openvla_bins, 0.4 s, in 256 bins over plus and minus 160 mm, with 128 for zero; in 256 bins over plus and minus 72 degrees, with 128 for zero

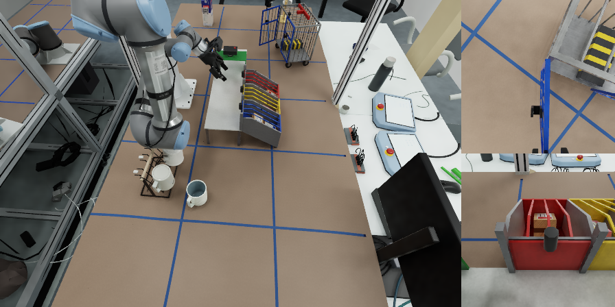R -22 -411 1237, 64 48 60, -8 82 -57, 88. L 236 -942 1492, 1 57 82, 55 68 -48, 26. Camera 1007, 0 -57 -82

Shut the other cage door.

128 128 128 128 128 128 255 166 142 118 128 111 104 76
